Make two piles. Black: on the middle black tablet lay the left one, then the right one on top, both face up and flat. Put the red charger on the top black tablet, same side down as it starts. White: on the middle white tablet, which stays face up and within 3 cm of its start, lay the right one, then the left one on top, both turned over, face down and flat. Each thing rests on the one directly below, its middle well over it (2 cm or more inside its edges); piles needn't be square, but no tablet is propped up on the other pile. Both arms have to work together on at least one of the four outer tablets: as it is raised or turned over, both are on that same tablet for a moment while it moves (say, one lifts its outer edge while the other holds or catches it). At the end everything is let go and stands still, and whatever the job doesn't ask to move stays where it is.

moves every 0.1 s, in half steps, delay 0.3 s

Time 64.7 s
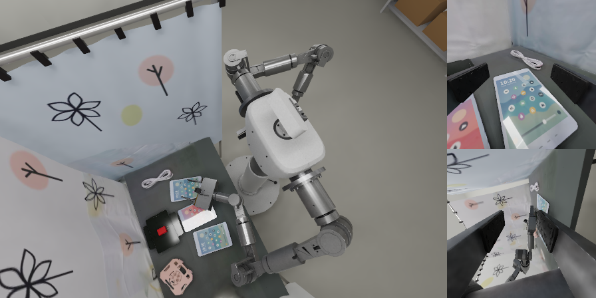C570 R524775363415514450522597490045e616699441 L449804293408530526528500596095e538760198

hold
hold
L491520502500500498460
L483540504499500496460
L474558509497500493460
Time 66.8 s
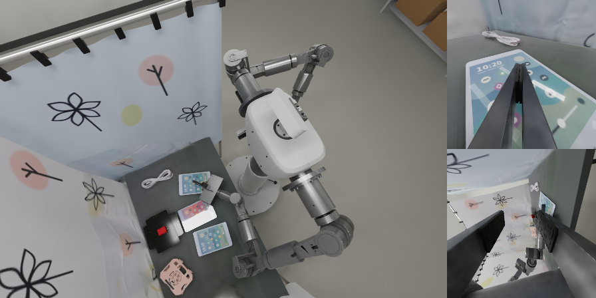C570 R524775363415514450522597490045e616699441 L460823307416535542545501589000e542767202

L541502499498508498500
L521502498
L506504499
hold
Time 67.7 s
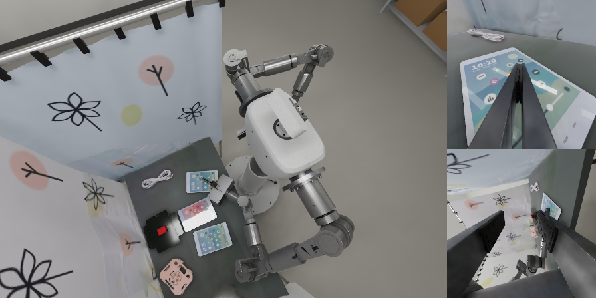C570 R524775363415514450522597490045e616699441 L474823310422536551554501584000e545767197

L570502509500512498500
L568502506500512498500
L569502505498514500500
L571504503498516500500
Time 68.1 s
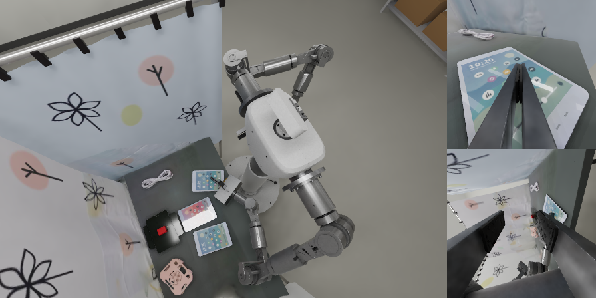C570 R524775363415514450522597490045e616699441 L487823312426536557561501579000e549768193

L565500504500516498500
L563500501500516498500
L549502500500510500500
L531502500500504500500
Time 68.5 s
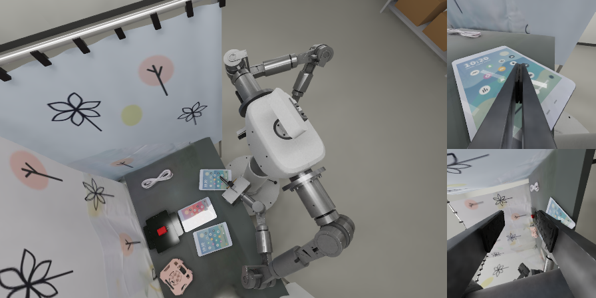C570 R524775363415514450522597490045e616699441 L501823313433536564569501572000e553768188

L518494500
L511484498
L512464490e480476490
L516446483e476466480
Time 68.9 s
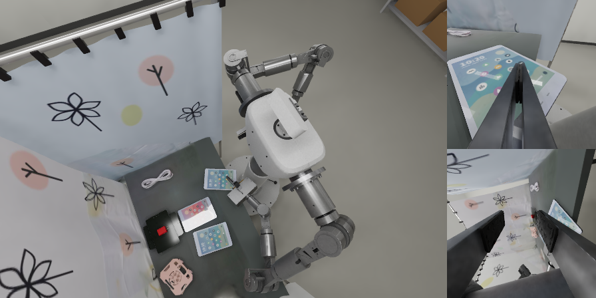C570 R524775363415514450522597490045e616699441 L510823314437536569574500568000e555767185

L512452484
L507462487
L506480493
L501496496
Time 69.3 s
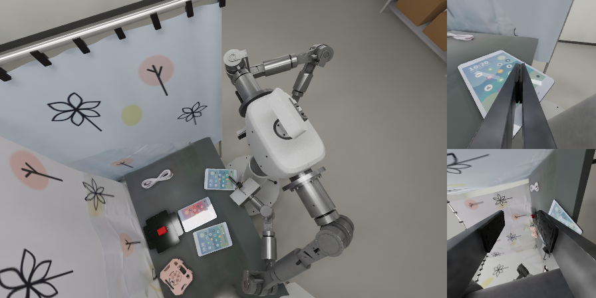C570 R524775363415514450522597490045e616699441 L514815312437537569574500567000e553763183

hold
hold
hold
L506502493487506512540
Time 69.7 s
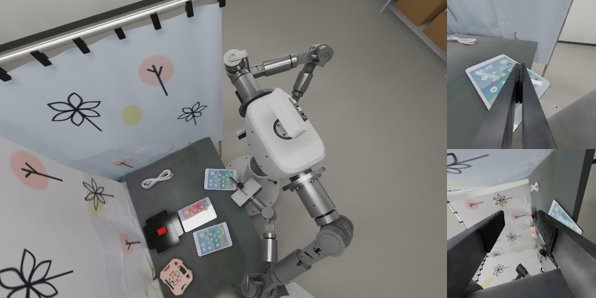C570 R524775363415514450522597490045e616699441 L515812310437537569574500568000e551761181

L511504486475512523540
L517506477461516537528
L522506472451522549505
L529508467441526557500
L535512462433530563500
L535510460433530565500
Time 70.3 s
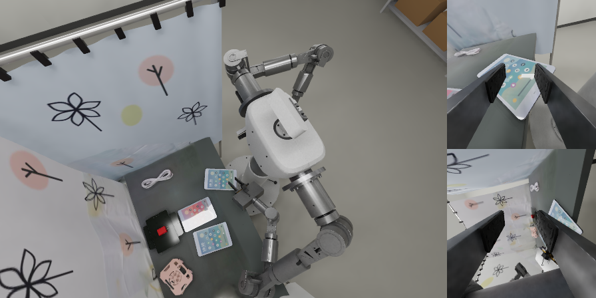C570 R524775363415514450522597490045e616699441 L518814306436540566577532556043e548758182

L535508460433530565500
L535512469439528565500e464510552
L532514476446526560500e425506611
L528518504475522548500
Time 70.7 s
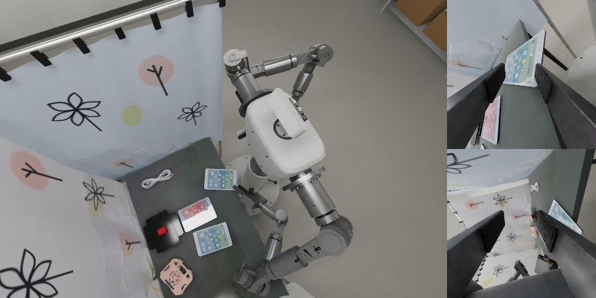C570 R524775363415514450522597490045e616699441 L525816297431539560555583508044e542758187

L520522533507518536500
L519532547525514526500e528558549
L518538559539514521500e539566555
L498526555530512515500
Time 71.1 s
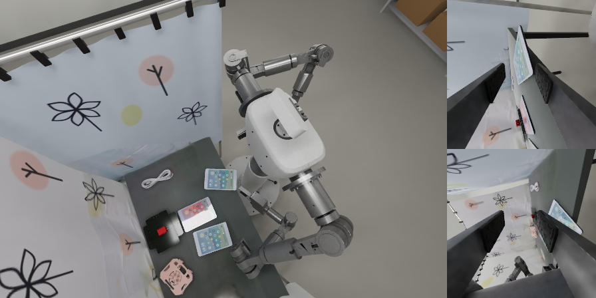C570 R524775363415514450522597490045e616699441 L531819295427527563516596477044e535762202

L479516542516506510500
L458506534507502504500
L446500531
L451498526e491490496
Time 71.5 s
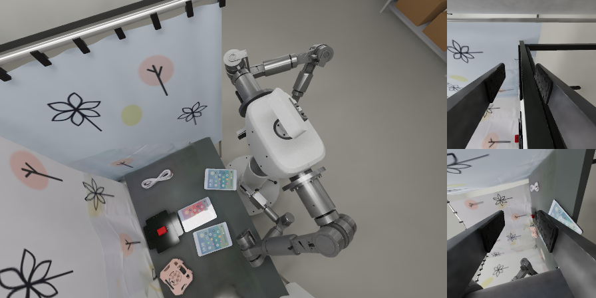C570 R524775363415514450522597490045e616699441 L531826305431503572501600497044e541772210

L463500519e503496488
L480502506
L496500501
hold
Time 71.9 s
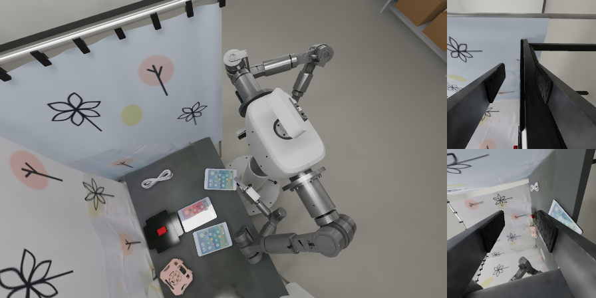C570 R524775363415514450522597490045e616699441 L522826312432501573501600499044e539771213

hold
L500500500500500500460
L500500500500500500460
L500500500500500500476
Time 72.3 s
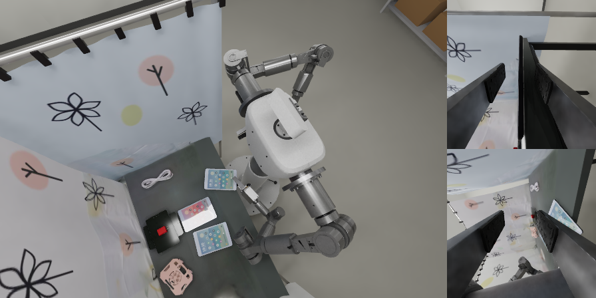C570 R524775363415514450522597490045e616699441 L520826312431501573501600499044e539771213

L500500500500500500495
L500500500500500500495
L500500500500500500495
L502478500
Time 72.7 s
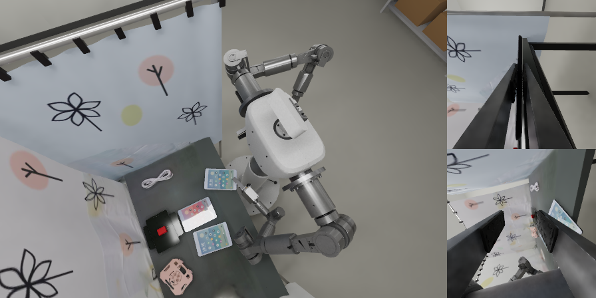C570 R524775363415514450522597490045e616699441 L520826312432501573501600499006e539770213

L504456501502500502495
L505434497506504501495
L507420495508506500495e482464461
L509406479515518487495e464428439
L514402464522530474495
L517410442527540469495
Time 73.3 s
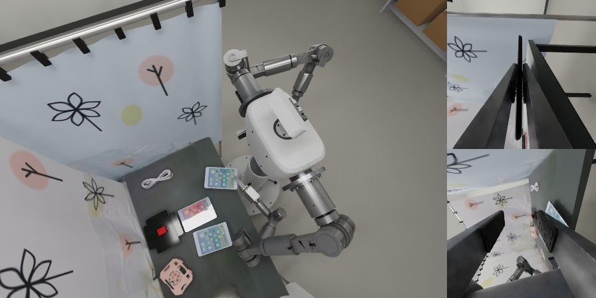C570 R524775363415514450522597490045e616699441 L522816312433499574501600502006e535765209

L521426429530546466495
L529436424533548462495
L531444421535548462495
L530444418533548462495
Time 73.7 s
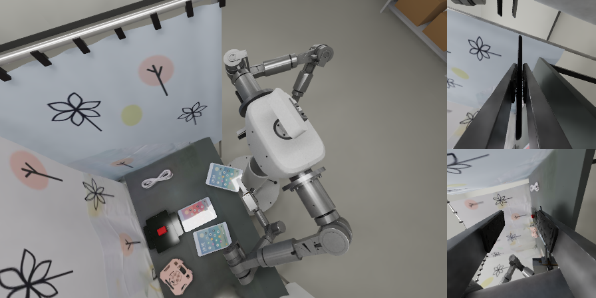C570 R524775363415514450522597490045e616699441 L526797304453496588527594519006e525745198

L532444419533550462495
L531444421535548460495e496490501
L527450422533546460495e502510502
L506460432526538456495
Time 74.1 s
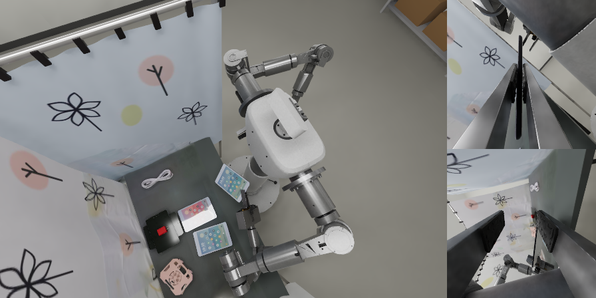C570 R524775363415514450522597490045e616699441 L532784286483481597562574525006e520729193

L488474440518532453495
L465486454511522449495
L448498464502514445495
L422514475490506443495
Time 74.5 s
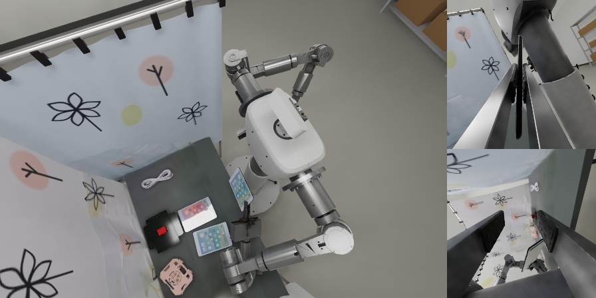C570 R524775363415514450522597490045e616699441 L535774270503461592589543515006e519729194

L403524483482502441495
L392530487476500440495
L390532489474498439495
L390532489474498441495
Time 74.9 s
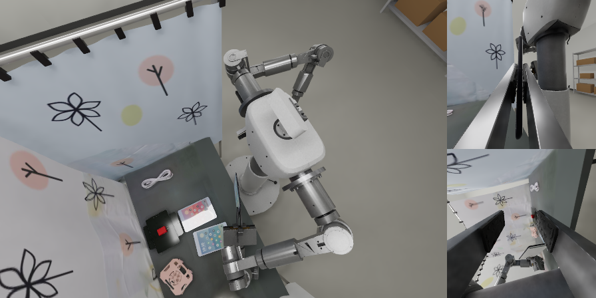C570 R524775363415514450522597490045e616699441 L522775263494463593600500506006e517729197

L390532489474498439495
L392532489474498439495
L391532491474500441495
L391532491474500439495
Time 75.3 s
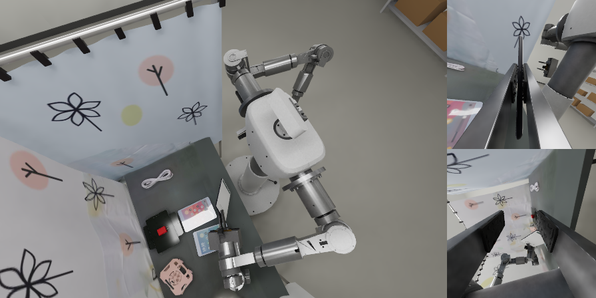C570 R524775363415514450522597490045e616699441 L498783261482488597588454511006e513718201

L390532491474500441495
L404528492476500448495
L420526493481500455495
L449526499488500471495
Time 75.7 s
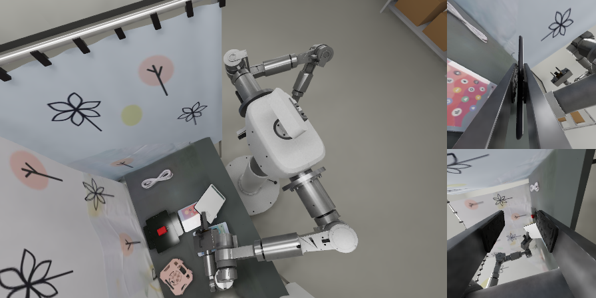C570 R524775363415514450522597490045e616699441 L474790258482516597557422524006e508709208

L475528503493500486495
L493532505498500491495
L503536507
L507534508
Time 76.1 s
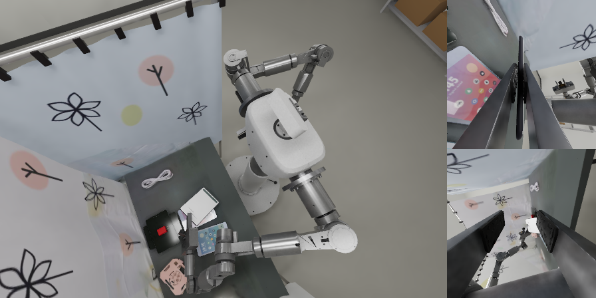C570 R524775363415514450522597490045e616699441 L459795257488532594534412534006e507710212

L509532508
L505518505
L502504500
hold
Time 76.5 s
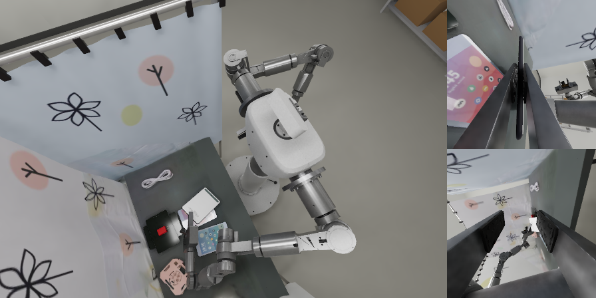C570 R524775363415514450522597490045e616699441 L460803259489533594531412535006e508717212

hold
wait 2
L498502500497500497540
L498506500493498492540
L494512499488496487540
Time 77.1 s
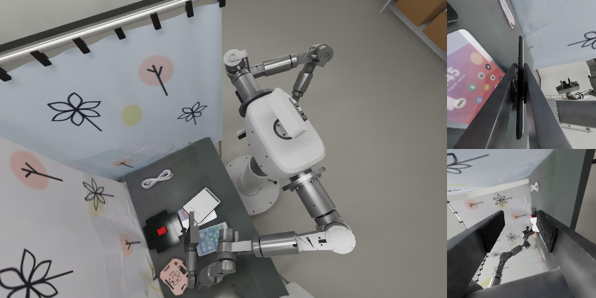C570 R524775363415514450522597490045e616699441 L460805259489533594531412535006e508718212

L492516500485494483540
L492520500482494480537
L492522498478494477515
L490520498480492477500
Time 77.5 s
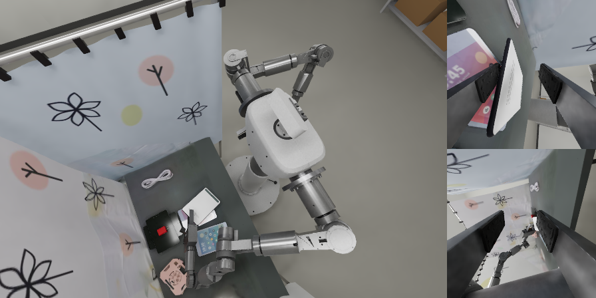C570 R524775363415514450522597490045e616699441 L459806259489539592524412540068e507715214

L490520498480492477500
L492518498483496482500
L494514501486498487500
L498506479493498492500
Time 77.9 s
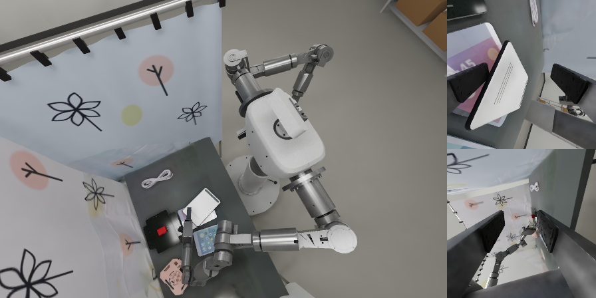C570 R524775363415514450522597490045e616699441 L457810258492553584506416553094e505711220

L501496457
L503486439
L505476431
L503452447
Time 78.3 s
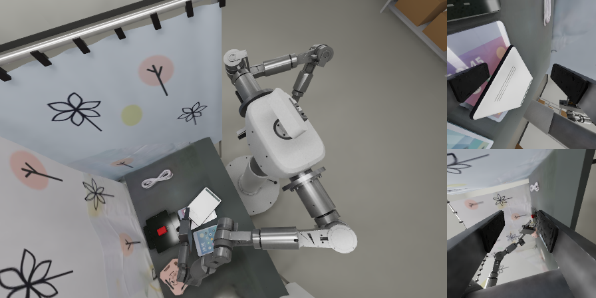C570 R524775363415514450522597490045e616699441 L456812256495559581498419559094e505709222

L501430467
L500440482
L497456487
L499482494
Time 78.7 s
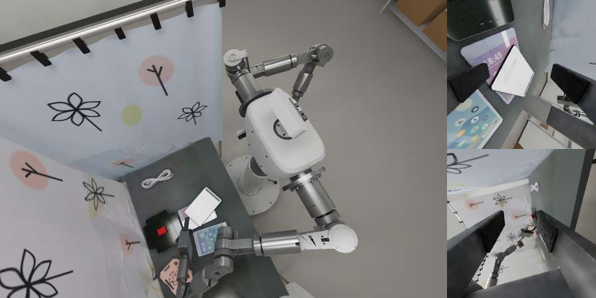C570 R524775363415514450522597490045e616699441 L457804244495559580497419559094e506706215

hold
hold
hold
hold
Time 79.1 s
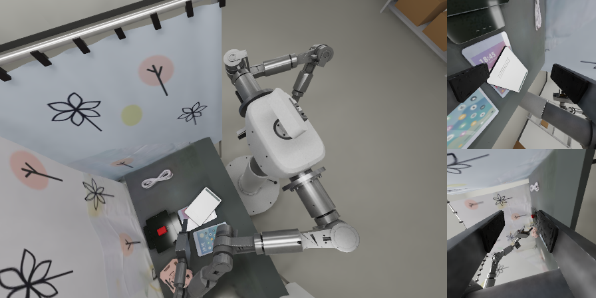C570 R524775363415514450522597490045e616699441 L457796242496559580498419559094e505700218

L505500485499498512500
L513500470501496525500
L521500451504494540500
L526498436505492552500
L536500430501488562500
L548504429498488567500
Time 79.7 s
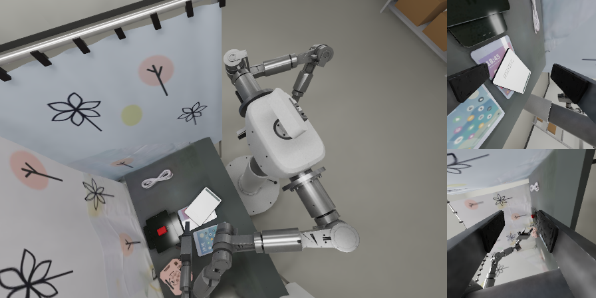C570 R524775363415514450522597490045e616699441 L459797237486558581509420559094e505700218

L561510446485488562500
L567514463475484560500e504528489
L579520486464484556500e499538514
L582524499454482552500
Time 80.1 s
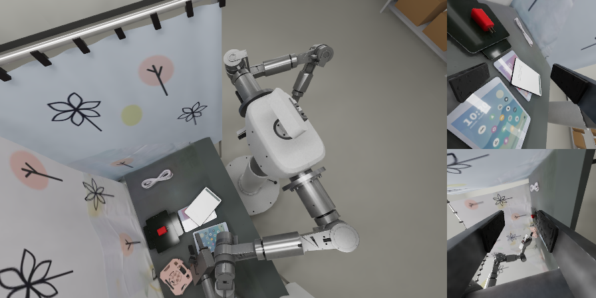C570 R524775363415514450522597490045e616699441 L468797223456545578542434562094e507702211

L578522509459482540500
L566520508464484535500
L549516509477490524500
L536514506484492515500
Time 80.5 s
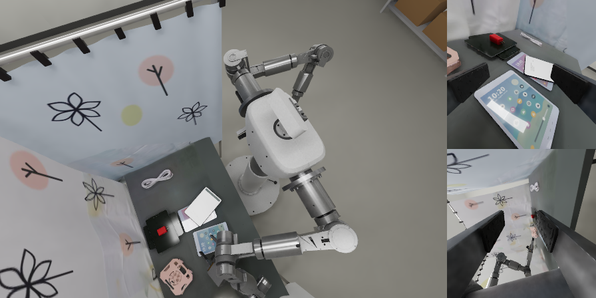C570 R524775363415514450522597490045e616699441 L485801220430541558554477581094e508710210

L516506501492496509500
L506504501
hold
hold
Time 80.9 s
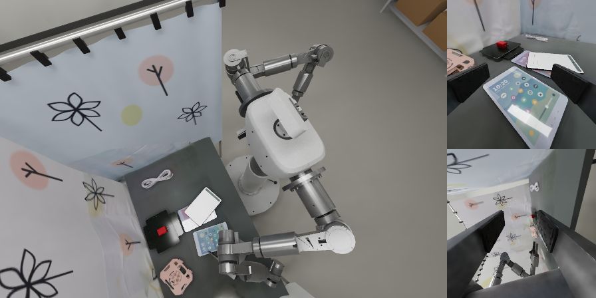C570 R524775363415514450522597490045e616699441 L494804222419536546550501587094e509720211

hold
L493520505500500500460
L486540509500500500460
L479558512500500500460
L474568515498500498460e510524490
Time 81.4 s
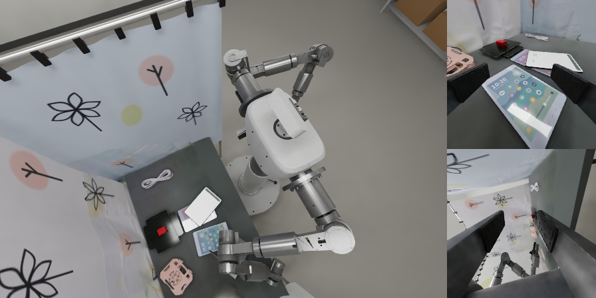C570 R524775363415514450522597490045e616699441 L494805222419536546549501587085e510722210

L481558512498500498460e512518484
L489540506500500500474
L496530501500500500493
L502522498
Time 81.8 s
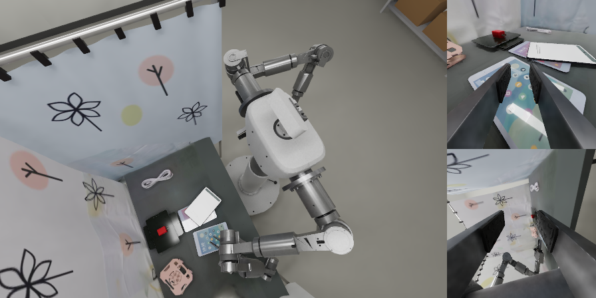C570 R524775363415514450522597490045e616699441 L489817225419537545549501587017e511727210

L517514497e512510474
L528508496e515512466
L544502493
L560500497502500502500
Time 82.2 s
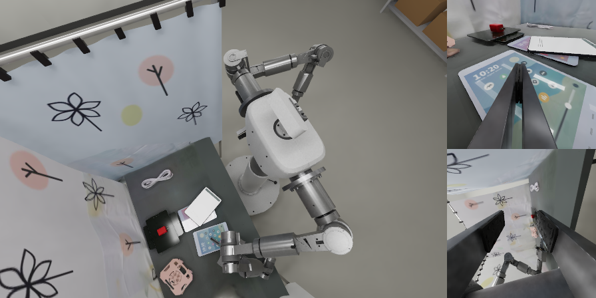C570 R524775363415514450522597490045e616699441 L489822225419537546549501587000e513730209

L564502506
L563502513e522528474
L560500523e522526476
L559500531
